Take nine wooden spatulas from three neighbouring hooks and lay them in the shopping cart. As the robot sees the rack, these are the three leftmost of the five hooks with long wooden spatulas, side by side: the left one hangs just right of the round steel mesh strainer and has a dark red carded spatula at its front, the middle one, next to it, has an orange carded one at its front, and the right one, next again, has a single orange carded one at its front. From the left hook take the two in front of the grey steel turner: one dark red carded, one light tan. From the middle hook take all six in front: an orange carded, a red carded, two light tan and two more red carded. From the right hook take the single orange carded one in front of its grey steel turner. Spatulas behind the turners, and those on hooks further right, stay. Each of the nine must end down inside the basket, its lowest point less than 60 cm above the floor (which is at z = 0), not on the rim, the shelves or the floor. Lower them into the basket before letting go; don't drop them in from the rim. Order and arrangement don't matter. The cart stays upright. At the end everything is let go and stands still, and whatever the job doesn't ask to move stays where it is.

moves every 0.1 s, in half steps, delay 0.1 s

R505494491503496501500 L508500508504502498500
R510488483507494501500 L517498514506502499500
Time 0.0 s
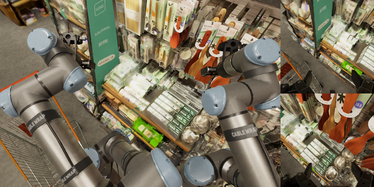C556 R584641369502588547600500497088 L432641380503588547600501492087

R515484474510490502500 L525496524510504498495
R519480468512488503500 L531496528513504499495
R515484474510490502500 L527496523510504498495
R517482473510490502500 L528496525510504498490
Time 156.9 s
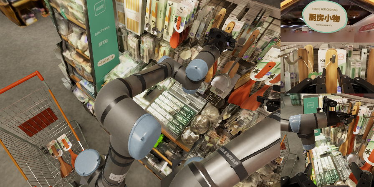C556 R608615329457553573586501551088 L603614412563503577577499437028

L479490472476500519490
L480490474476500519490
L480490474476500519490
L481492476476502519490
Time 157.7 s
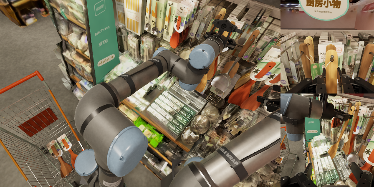C556 R608615329457553573586501551088 L599614407561530574577499436028

L482476479484500513490
L482472479489500509490
L483470481492500506490
L485470480495500504490
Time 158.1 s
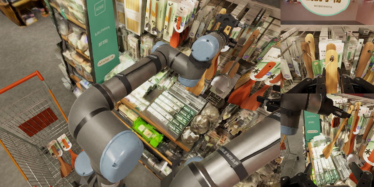C556 R608615329457553573586501551088 L596613404559539571577499437028

L484470478
L480474474
L476474469
L472480464
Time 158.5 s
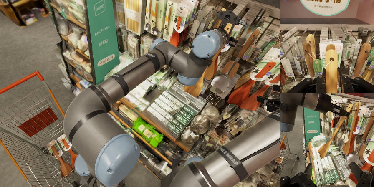C556 R608615329457553573586501551088 L595611403558541570577500437028

L471486462
L470488461
L470490461
L476490469
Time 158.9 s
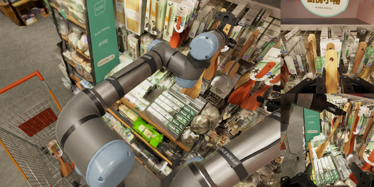C556 R608615329457553573586501551088 L591609398558541570577500437028

L477490471
L477490473
L480492474
L480492474
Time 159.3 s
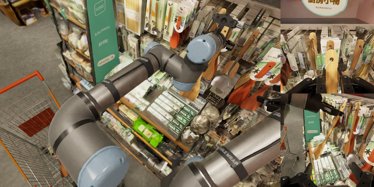C556 R608615329457553573586501551088 L588609395558541570577500437028

L481492476
L484492477
L484492478
L485492480
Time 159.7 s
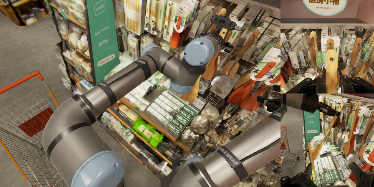C556 R608615329457553573586501551088 L586609392558541570577500437028

L486492482
L488492481
L488492483
L489492485
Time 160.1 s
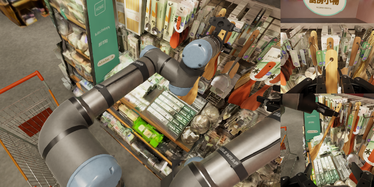C556 R608615329457553573586501551088 L584609390558541570577500437028

L490492487
L491492489
L493492488
L493492490
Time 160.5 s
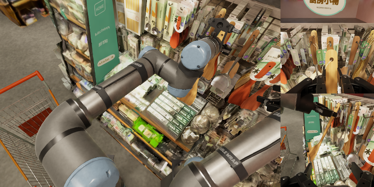C556 R608615329457553573586501551088 L583609389558541570577500437028

L493492490
L493492490
L494492492
L494492492
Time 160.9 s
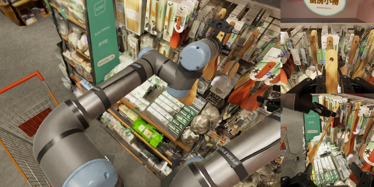C556 R608615329457553573586501551088 L583609388558541570577500437028

L494492492
L494492492
L494492492
L493492490
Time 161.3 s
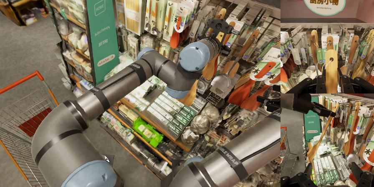C556 R608615329457553573586501551088 L582608387558541570577500437028

L493494490
L494494492
L497494493
L498494494
